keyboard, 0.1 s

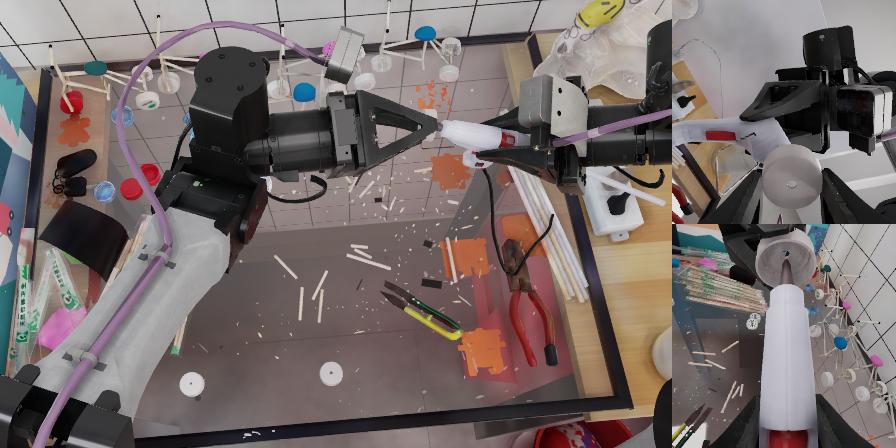R 157 570 322, -89 42 19, 8 -25 96, 24. L 78 532 313, 99 7 15, 12 -94 -33, 29. Camera 853, 0 93 38, 100 0 0

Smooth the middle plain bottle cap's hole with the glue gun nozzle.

R> x14 L> x6
